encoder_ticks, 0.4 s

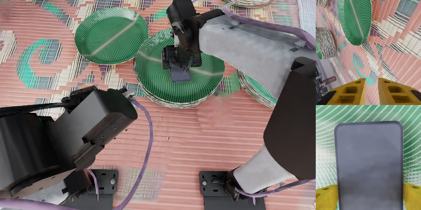R joints 24 107 79 -42 4 16, 392 -67 85, 34 8 -94, 13 -99 -4, 70. L joints -54 53 52 -65 -47 29, 204 155 212, 75 22 -63, -60 -20 -78, 13. Camera 57 -7 557, 35 2 -94, 1 -100 -2
2321,3270,2951,1572,2089,2229,70,1438,2652,2634,1303,1514,2376,13

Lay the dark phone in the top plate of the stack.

2325,3293,2929,1613,2122,2234,64,1438,2652,2634,1303,1514,2376,12
